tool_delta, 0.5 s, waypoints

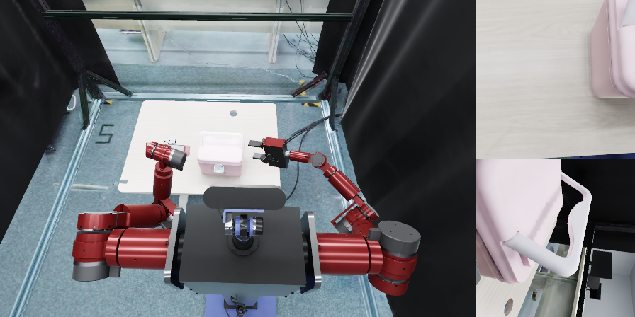R 67 992 647, -90 28 35, -25 -96 11, 77. L -267 962 630, 5 83 55, 100 0 -9, 77. Camera 1209, 0 85 52, 100 0 0

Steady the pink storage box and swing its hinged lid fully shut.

R499502494498500500499 L502500495500500500501
